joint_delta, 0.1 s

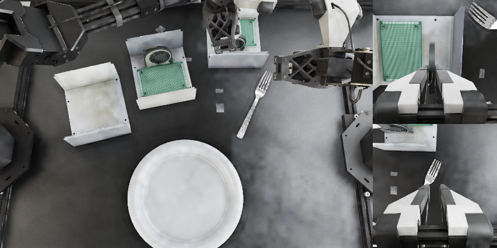R joints -16 -23 45 -28 54 86, 154 -219 153, 44 16 -89, 8 -99 -14, 14. L joints 28 47 -40 -9 66 29, 266 -103 85, 2 -34 -94, -100 -2 -1, 8. Camera -161 11 788, 29 -1 -96, 0 -100 1

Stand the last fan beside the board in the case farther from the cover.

R500500500500500500499 L495506519501484498492
